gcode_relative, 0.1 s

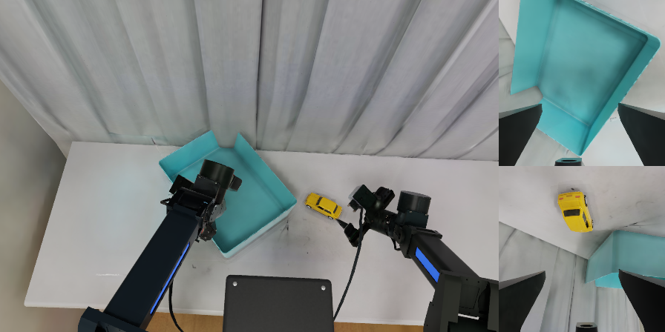R 437 -197 139, 51 56 -66, -78 63 -7, 84. L 389 132 233, 38 -8 -92, -82 42 -38, 77. Camera 68 58 1066, 46 1 -89, 6 -100 2

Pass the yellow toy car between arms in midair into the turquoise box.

T1 G91 G1 X10.9 Y2.7 Z-12.2 A-0.1 B1.0 C2.7 S84.4
T2 G91 G1 X10.7 Y-11.0 Z-3.4 A-3.6 B4.7 C3.8 S75.8
